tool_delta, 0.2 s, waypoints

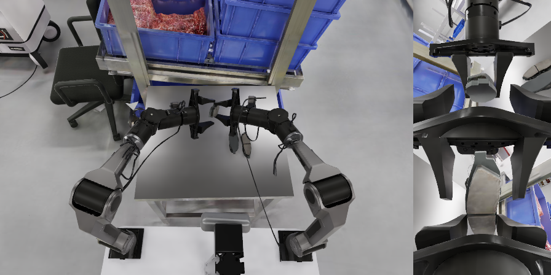R 55 725 493, -83 36 43, 1 -76 65, 38. L 28 702 467, 84 36 41, -1 76 -64, 71. Camera 948, 2 88 47, 100 -2 0

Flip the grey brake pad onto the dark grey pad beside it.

R500500500500500500462 L500500501501499500501
